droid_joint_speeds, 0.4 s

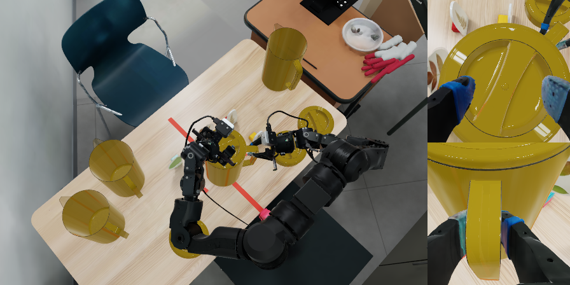R joints -21 45 -11 116 30 23 -12, 247 -82 215, 59 69 -42, 76 -65 1, 14. L joints -65 -33 57 94 -81 -34 72, 304 -17 316, 4 -66 -75, -100 -5 -1, 53. Camera 24 312 1415, 26 -26 -93, -71 -71 0

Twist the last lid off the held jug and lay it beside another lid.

[0.00, 0.00, 0.00, 0.00, 0.00, 0.00, 0.00, 1.00, 0.25, 0.01, 0.05, -0.11, 0.36, -0.17, -0.29, 0.44]
